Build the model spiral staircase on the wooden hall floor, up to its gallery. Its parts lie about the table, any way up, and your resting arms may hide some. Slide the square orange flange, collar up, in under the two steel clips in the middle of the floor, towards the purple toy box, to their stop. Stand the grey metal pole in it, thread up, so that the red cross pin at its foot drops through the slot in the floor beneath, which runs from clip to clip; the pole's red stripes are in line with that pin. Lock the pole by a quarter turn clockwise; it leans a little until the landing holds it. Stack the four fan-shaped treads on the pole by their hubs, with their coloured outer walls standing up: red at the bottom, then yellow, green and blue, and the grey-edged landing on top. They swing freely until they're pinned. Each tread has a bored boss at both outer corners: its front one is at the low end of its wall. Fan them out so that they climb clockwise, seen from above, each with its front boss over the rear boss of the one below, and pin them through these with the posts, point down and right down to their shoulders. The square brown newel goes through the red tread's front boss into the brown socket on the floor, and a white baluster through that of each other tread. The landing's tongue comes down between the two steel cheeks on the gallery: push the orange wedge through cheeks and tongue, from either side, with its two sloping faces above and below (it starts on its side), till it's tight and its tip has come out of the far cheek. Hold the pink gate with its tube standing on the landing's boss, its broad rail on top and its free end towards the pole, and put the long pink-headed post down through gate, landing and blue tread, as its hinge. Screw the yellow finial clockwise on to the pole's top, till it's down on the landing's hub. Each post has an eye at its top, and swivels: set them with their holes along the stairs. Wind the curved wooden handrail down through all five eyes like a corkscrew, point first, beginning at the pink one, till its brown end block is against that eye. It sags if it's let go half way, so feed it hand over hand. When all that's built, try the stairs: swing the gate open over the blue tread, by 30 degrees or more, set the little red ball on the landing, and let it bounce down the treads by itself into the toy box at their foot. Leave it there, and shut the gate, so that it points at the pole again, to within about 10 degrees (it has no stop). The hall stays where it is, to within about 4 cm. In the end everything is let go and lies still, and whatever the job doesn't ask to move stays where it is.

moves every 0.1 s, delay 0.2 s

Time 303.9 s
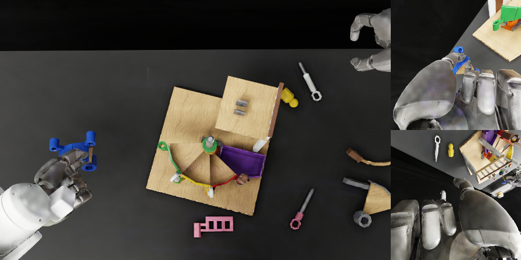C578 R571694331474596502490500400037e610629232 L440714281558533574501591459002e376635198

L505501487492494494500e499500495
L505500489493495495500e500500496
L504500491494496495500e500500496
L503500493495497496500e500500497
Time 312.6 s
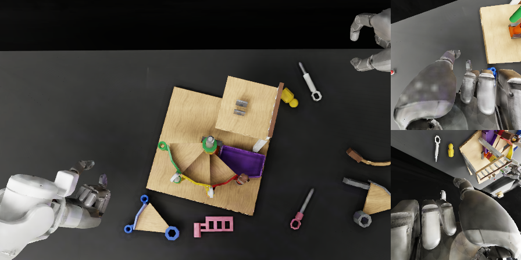C578 R571694331474596502490500400037e610629232 L440733280536549579545565439028e380638212

L487484536519511513500e502498506
L489482536520511513500e502498506
L491479534520512513500e502498506
L492477534520513514500e502497506
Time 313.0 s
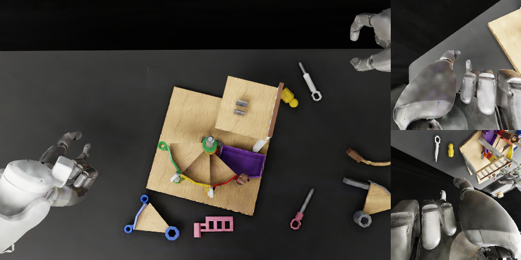C578 R571694331474596502490500400037e610629232 L434727296542532585521588457028e381637215

L495476532520514514500e503497507
L498474530520515514500e503497507
L500473528519515515500e503497507
L503473525519515515500e503496507
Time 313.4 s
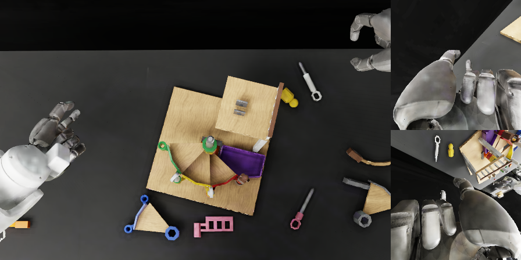C578 R571694331474596502490500400037e610629232 L431716310555516582494599485028e382636217

L505473522519516515500e503496507
L507474519518517516500e503496506
L508475517517517516500e503496506
L509477514517517516500e503496506
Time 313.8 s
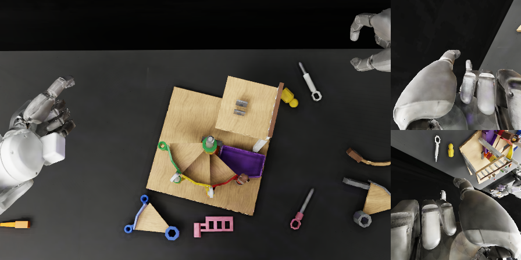C578 R571694331474596502490500400037e610629232 L433704321573509567468592523028e383634221

L510480511516518517500e503495506
L510483508514518517500e503495506
L510485506513517517500e503495506
L509489504513517518500e503495506
